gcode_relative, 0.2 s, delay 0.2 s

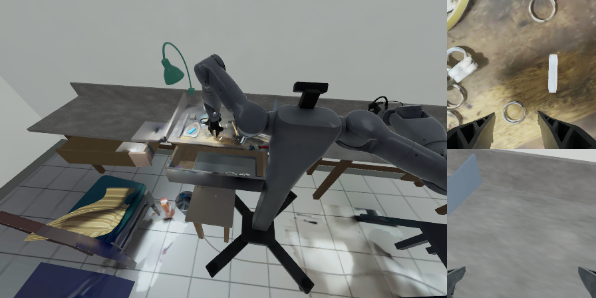R 350 -408 261, 76 30 -57, 35 -93 -2, 82. L 332 416 34, 1 0 -100, -43 -90 0, 32. Camera -533 233 810, 69 9 -72, 13 -99 0

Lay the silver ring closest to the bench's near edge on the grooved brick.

T2 G91 G1 X0.3 Y-0.4 Z-3.9 A0.0 B0.0 C0.0 S0.0
